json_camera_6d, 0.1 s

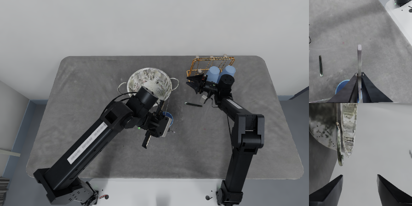R 181 -119 856, -92 -33 23, -8 -42 -90, 43. L 46 97 604, 65 35 67, -39 92 -11, 3. Camera 870, -1 -44 -90
{"right": {"position": [0.181, -0.119, 0.856], "rotation": [-0.392, 0.848, -0.356, -0.082, -0.418, -0.905], "gripper": 0.043}, "left": {"position": [0.046, 0.097, 0.604], "rotation": [0.655, 0.192, -0.730, -0.388, 0.915, -0.107], "gripper": 0.003}}

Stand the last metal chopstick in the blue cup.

{"right": {"position": [0.181, -0.119, 0.855], "rotation": [-0.394, 0.848, -0.355, -0.083, -0.418, -0.905], "gripper": 0.042}, "left": {"position": [0.084, 0.072, 0.605], "rotation": [0.628, 0.115, -0.769, -0.326, 0.937, -0.126], "gripper": 0.000}}
